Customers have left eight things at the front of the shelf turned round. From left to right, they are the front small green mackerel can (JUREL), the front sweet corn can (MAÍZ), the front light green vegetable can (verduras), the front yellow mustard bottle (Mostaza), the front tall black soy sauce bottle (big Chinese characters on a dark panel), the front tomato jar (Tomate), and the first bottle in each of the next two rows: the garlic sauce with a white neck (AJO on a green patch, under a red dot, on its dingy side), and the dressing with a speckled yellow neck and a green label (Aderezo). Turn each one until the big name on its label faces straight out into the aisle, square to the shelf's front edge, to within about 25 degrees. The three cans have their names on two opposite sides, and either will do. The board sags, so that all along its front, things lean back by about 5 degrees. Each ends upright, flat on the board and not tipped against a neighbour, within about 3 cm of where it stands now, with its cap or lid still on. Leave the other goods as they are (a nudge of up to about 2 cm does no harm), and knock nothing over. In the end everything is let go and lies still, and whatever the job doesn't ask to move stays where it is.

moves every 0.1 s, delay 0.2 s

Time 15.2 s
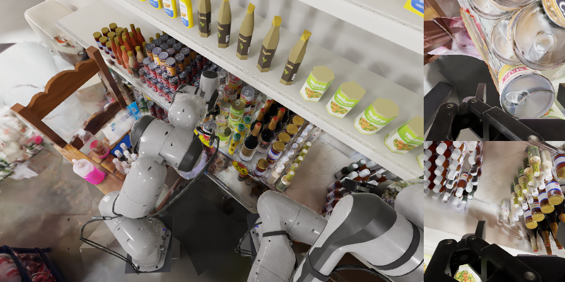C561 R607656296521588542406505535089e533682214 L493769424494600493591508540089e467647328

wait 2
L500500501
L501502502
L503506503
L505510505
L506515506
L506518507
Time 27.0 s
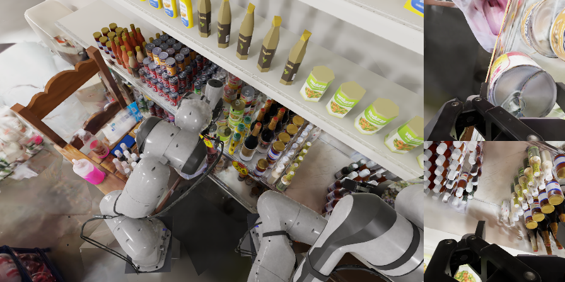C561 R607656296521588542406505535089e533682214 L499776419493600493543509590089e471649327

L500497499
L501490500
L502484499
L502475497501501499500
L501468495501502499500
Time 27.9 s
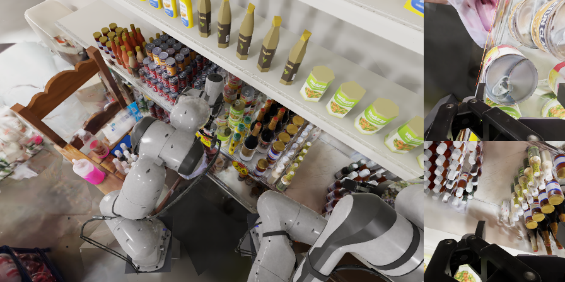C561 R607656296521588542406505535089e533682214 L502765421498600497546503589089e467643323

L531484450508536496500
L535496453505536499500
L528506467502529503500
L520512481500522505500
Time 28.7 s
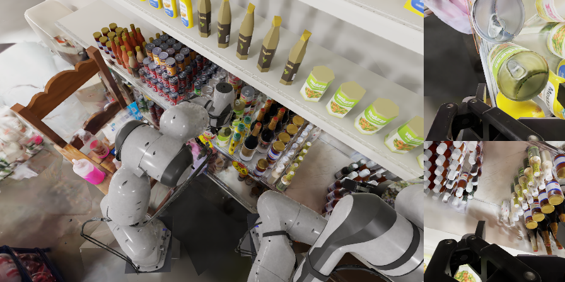C561 R607656296521588542406505535089e533682214 L517759406505600503580494560089e462635314

L497505500500505503500
L497505500500504503500
L498504500500503502500
L499503500
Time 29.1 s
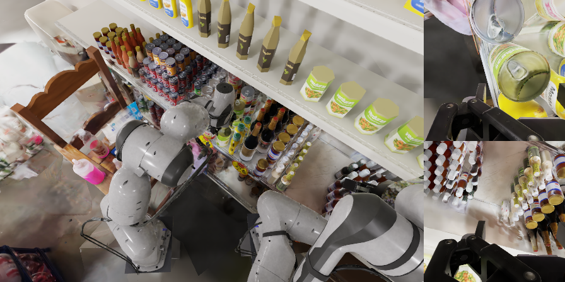C561 R607656296521588542406505535089e533682214 L517760406504600503582495557089e462635315

hold
hold
hold
hold
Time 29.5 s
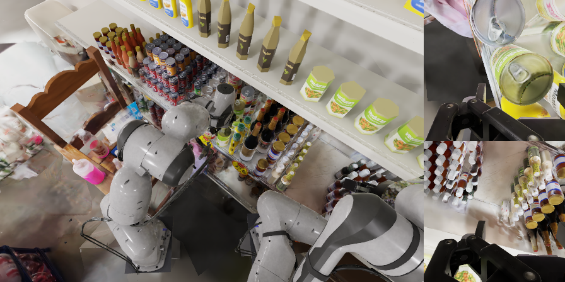C561 R607656296521588542406505535089e533682214 L516761406502600503583496556089e463636315

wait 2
L500501500
L501502500
L502505502499500501500
L503508503498500502500
L504511505497500503500
L505513507497499503500
L504514507497499503500
L504514507497499503500
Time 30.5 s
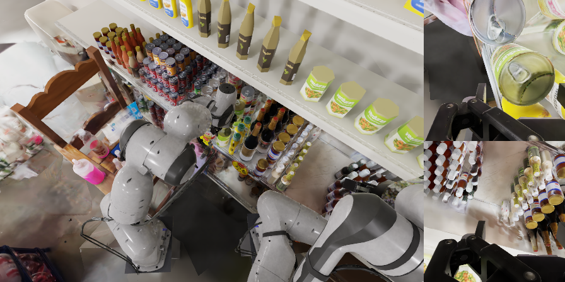C561 R607656296521588542406505535089e533682214 L517763406500600500583500555089e465638317

L503514505496499504500
L502513503495499504500
L502511503496499504500
L502510503497499503500
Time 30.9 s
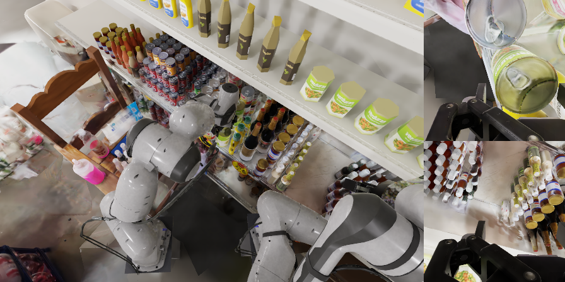C561 R607656296521588542406505535089e533682214 L517767406497600496583505555089e467641319

L501509502498498503500
L500510502498498502500
L500509502
L501506502
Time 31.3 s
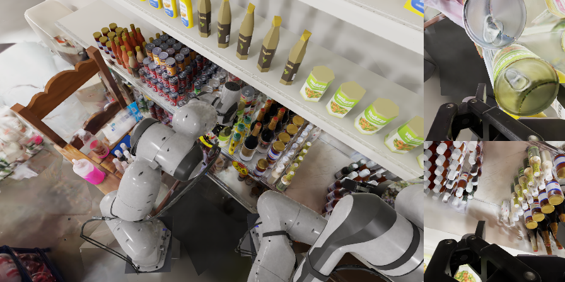C561 R607656296521588542406505535089e533682214 L517768406494600493583509555089e469643321

L501502502
L502500501
L502499501
hold
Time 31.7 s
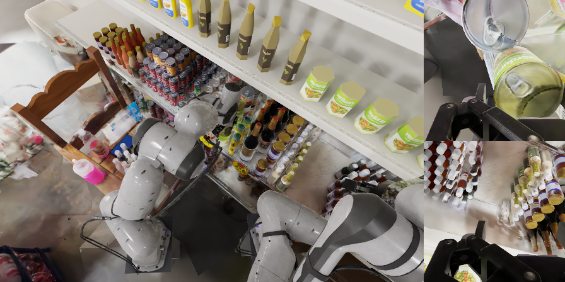C561 R607656296521588542406505535089e533682214 L517769407494600492583509555089e470644322

hold
hold
L499501500500500501460
L499501500500500500460
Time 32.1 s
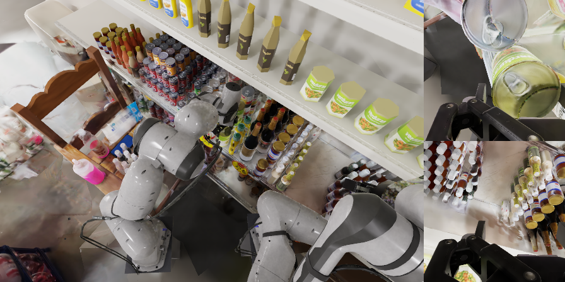C561 R607656296521588542406505535089e533682214 L518769407494600492582510556088e470644322

L500500500500501500460
L498501499500500501460
L498501499500500501460
L498501499500500500460
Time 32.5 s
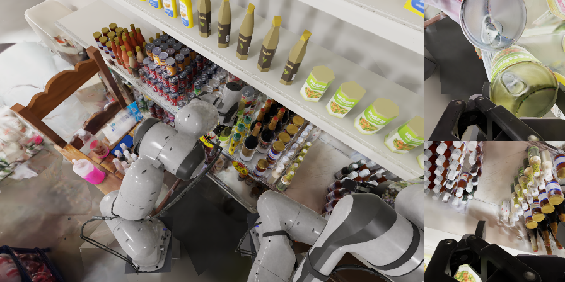C561 R607656296521588542406505535089e533682214 L518769407494600492582509556078e470645322

L498501499
L498501499
L498501499
L498501499
L498500499
L498498499
L498494498501499499490
L497490498502497499490
L496487497504487499490
L495483496505477498490
L495481495506462498490
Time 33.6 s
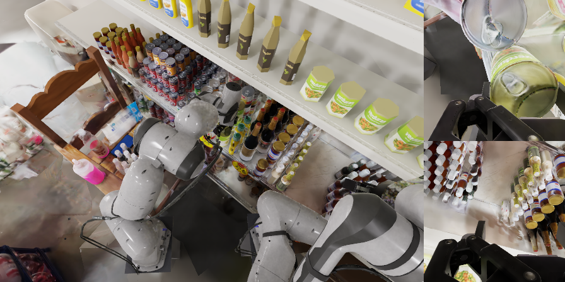C561 R607656296521588542406505535089e533682214 L518769407494600493580509559078e469644322

L496480495507451498490
L500481495507443499490
L503482495506439499490
L506485496504441499490
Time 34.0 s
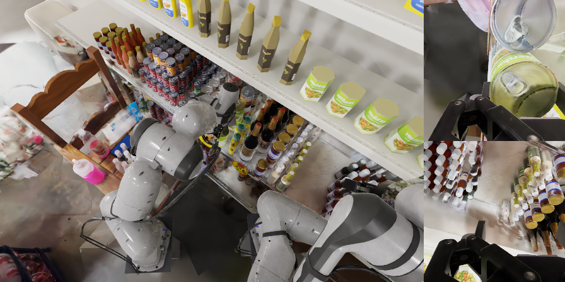C561 R607656296521588542406505535089e533682214 L514768407494600495548508588078e469643321

L508489498503444500490
L509492500502453501490
L510495501500462501490
L511495502499474501490
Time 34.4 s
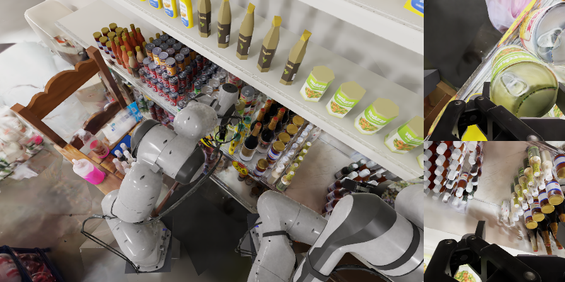C561 R607656296521588542406505535089e533682214 L513768406493600495493505600078e470642319

L513495504499482500490
L513495505500489499490
L513495505501493498490
L513495504501496498490
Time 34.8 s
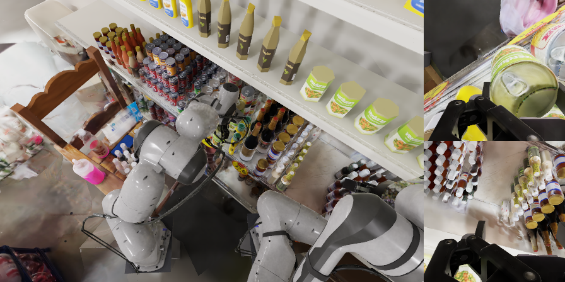C561 R607656296521588542406505535089e533682214 L513769406491599492472505596078e471643319

L512495503501497498490
L512495503501498498490
L512495503501498497490
L511494503
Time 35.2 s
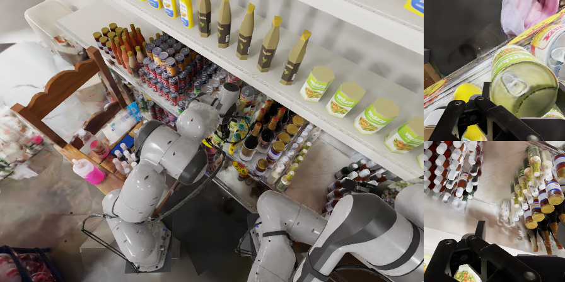C561 R607656296521588542406505535089e533682214 L513769406491599492469505595078e472644319

L508494503
L504494503
L501495503
L499496502
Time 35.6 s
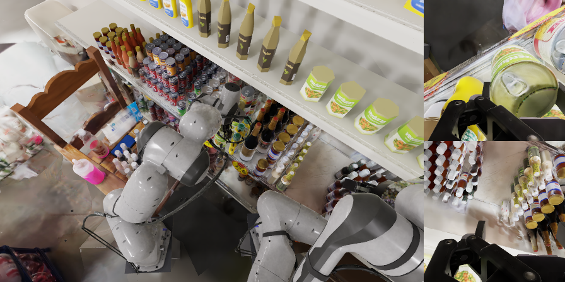C561 R607656296521588542406505535089e533682214 L517768406493599493468505595078e473644318

L499498500
L499499499
L500499498
L500499498
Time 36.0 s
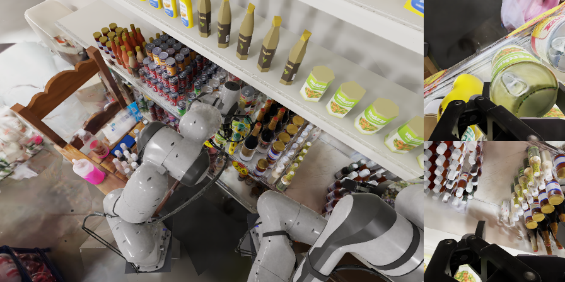C561 R607656296521588542406505535089e533682214 L516768407493600493468504595078e473644318

L500499498
L500499498
L500499498
L500499498
L500499498
L500499498
L499500498
L499501498
L499504498
L499506498
L498507498
L498507499
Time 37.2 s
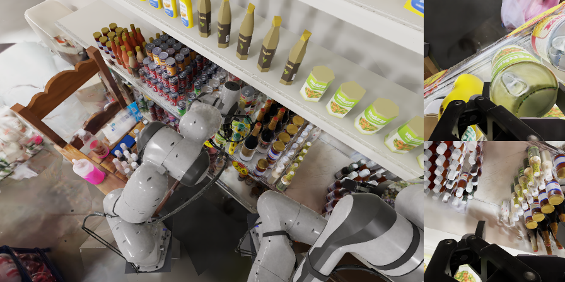C561 R607656296521588542406505535089e533682214 L517768407494600493468505595078e473644318

L498506500500500500514
L498505501500500500511
L499504501500500500511
L499504501500500500506
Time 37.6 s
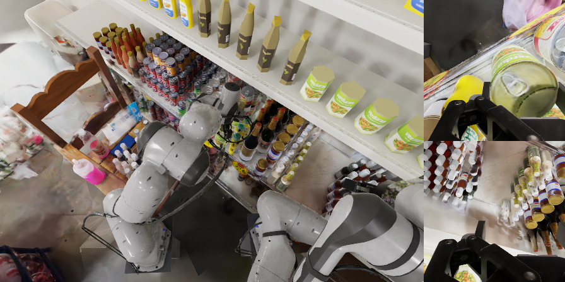C561 R607656296521588542406505535089e533682214 L517768406494600492468505595086e473644318

L498504501
L498503501
L497497499501500500500
L497491497502500499500
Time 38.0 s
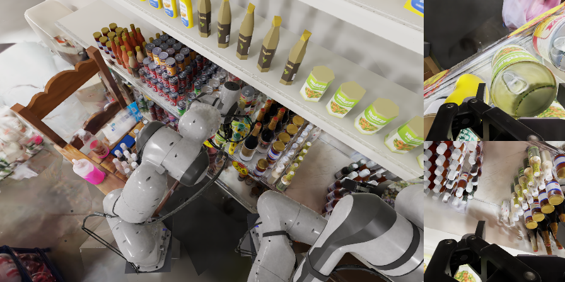C561 R607656296521588542406505535089e533682214 L516767406494600493468505595089e472643318

L494484493505500497500
L491479489507500495500
L492470484509500493469
L494462480509499493469
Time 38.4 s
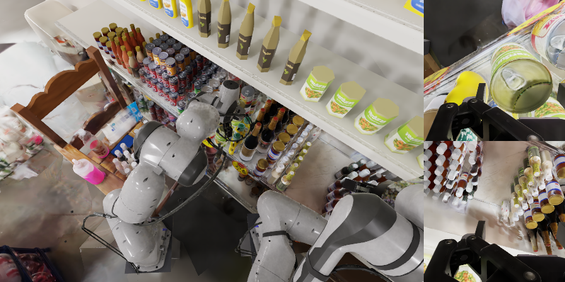C561 R607656296521588542406505535089e533682214 L517763407498600495468504595089e469640316

L503451477507498492472
L510444476505497491481
L520452475504495490491
L527464474503493489500
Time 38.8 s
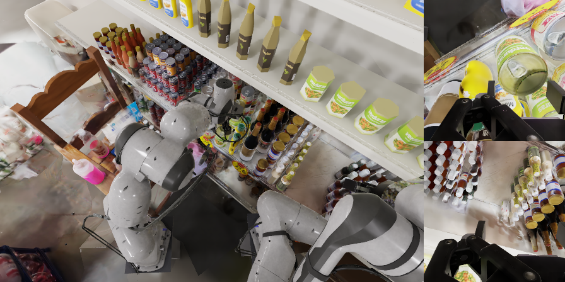C561 R607656296521588542406505535089e533682214 L518749403508600501467502595059e461632309

L530488474502492490500
L531507476502492490500
L523521482502493493500
L516528488502494495500
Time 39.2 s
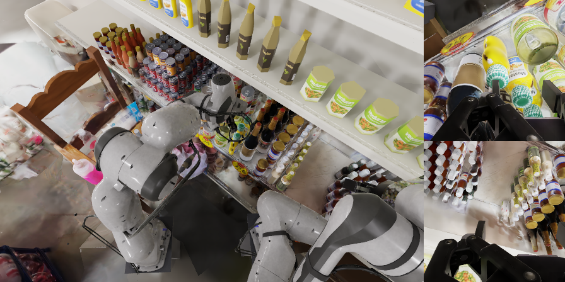C561 R607656296521588542406505535089e533682214 L527739396520598503464504593058e454627304

L508522494501495498500
L503517498501496499500
L502512501501497500500
L502510502502497501500
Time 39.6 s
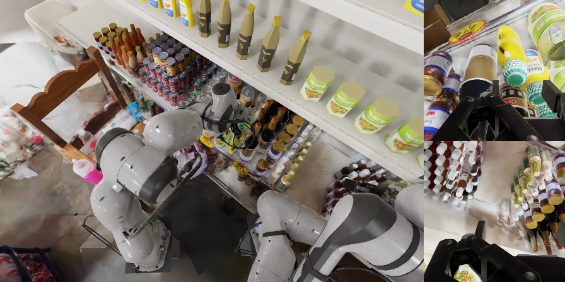C561 R607656296521588542406505535089e533682214 L531743393525597504461506592058e454627303

L502509502
L501509501
L501509501
L501507501
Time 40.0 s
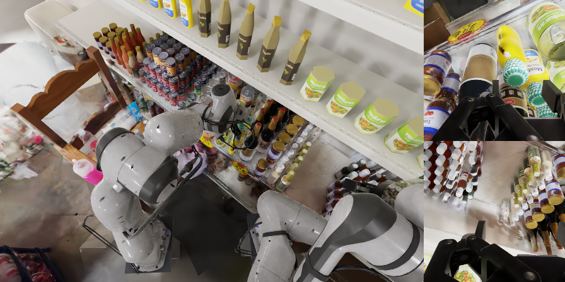C561 R607656296521588542406505535089e533682214 L531744393525597505460505592058e455627303

L500504502
L499501502
L498499502
L498498502
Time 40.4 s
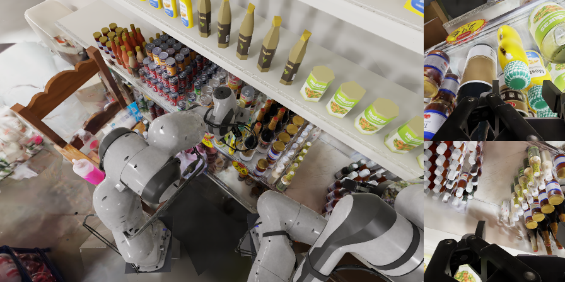C561 R607656296521588542406505535089e533682214 L531746393524597506459505591058e456628303

L499498501
L499498501
hold
hold
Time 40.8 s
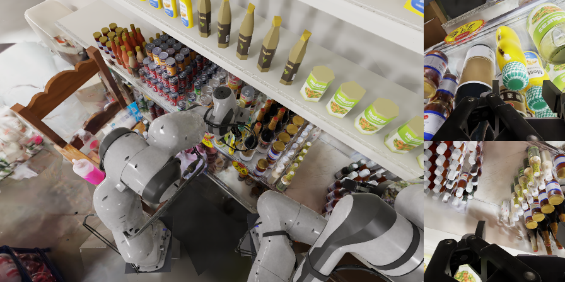C561 R607656296521588542406505535089e533682214 L531746393524597507458504591058e456628303

L501498500
L501498500
L501498499
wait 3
L501500499
L502501500
L505507500
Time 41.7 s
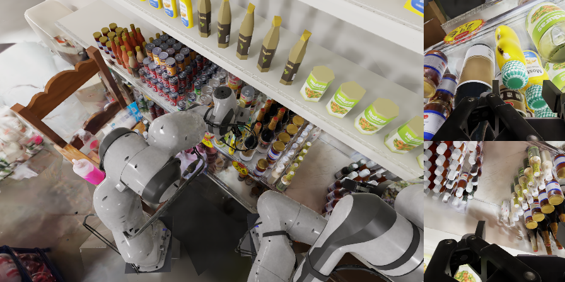C561 R607656296521588542406505535089e533682214 L531745393524597507459504591058e456628303

L508512501
L510521502
L512528504
L513532507
L514533508
L512529509
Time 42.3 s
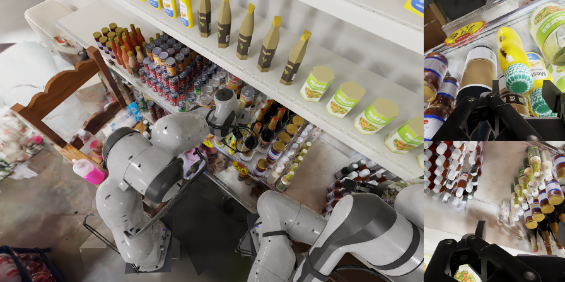C561 R607656296521588542406505535089e533682214 L533750392522597506459504591058e459629304

L510525509
L508518509500501497500
L506513508500501497500
L505509508500501497500
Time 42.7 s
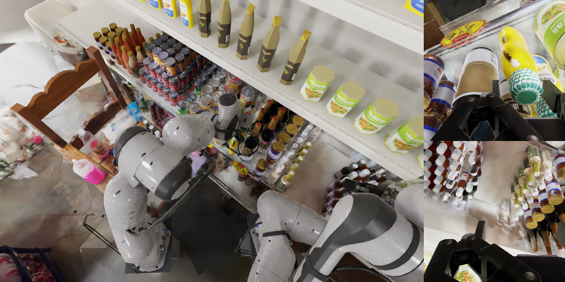C561 R607656296521588542406505535089e533682214 L535757393522597506458504591058e463632307

L504507507500501497500
L504506506500501497460
L504505506500501497460
L504506506500501498460
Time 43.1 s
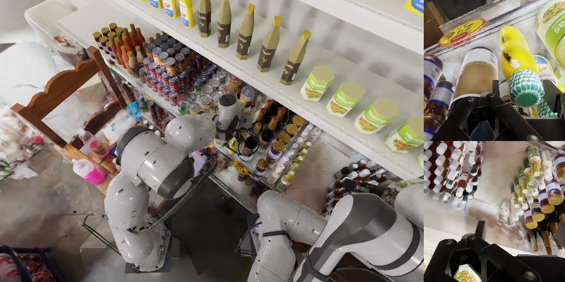C561 R607656296521588542406505535089e533682214 L535757393522597506458504591056e464633307

L504506505500502498460
L501504502500501498460
L498501499500501499461
L497498497500503499461
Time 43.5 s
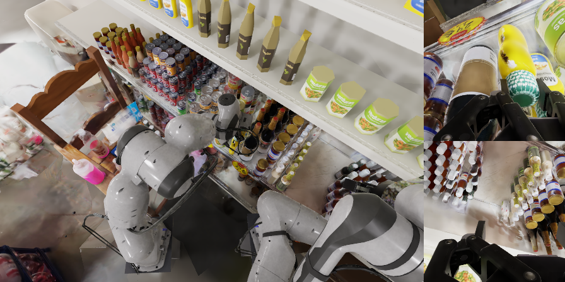C561 R607656296521588542406505535089e533682214 L536757394524597506459505591039e464633308

L496495496500506500490
L495493494499514499490
L493490492499520498490
L491490492497529498490
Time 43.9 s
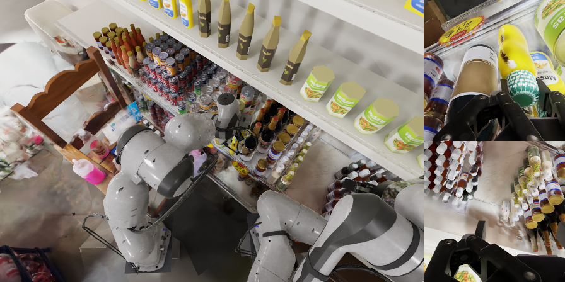C561 R607656296521588542406505535089e533682214 L536757394525597505464505593039e463633309

L490489491496535497490
L491490492496538497490
L494490494496538496490
L499492496496536496490
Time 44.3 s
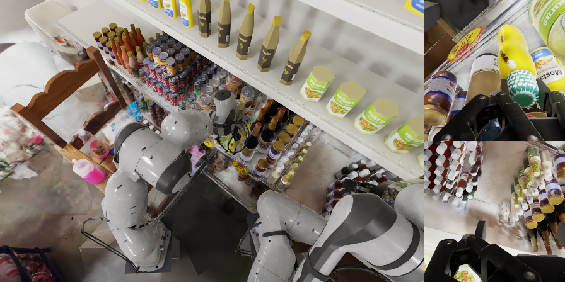C561 R607656296521588542406505535089e533682214 L533757392526596495495507600039e462633311

L503494499496533497490
L506496501497527497490
L506498503498523498490
L505498503498516499490
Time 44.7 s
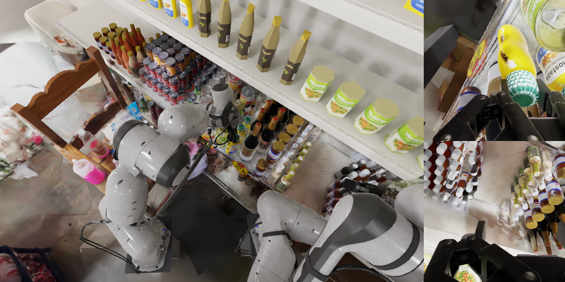C561 R607656296521588542406505535089e533682214 L532757391526595483529510595039e461635315

L503497502498512500490
L500497501499507501490
L499497500499505501490
L498497499499503502490
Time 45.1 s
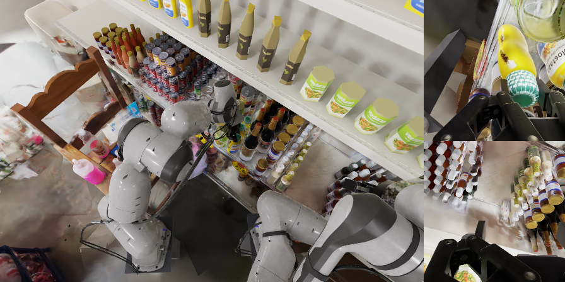C561 R607656296521588542406505535089e533682214 L534757392526594478541510591039e462637318

L498497499
L497497499
L497497499
L497497500
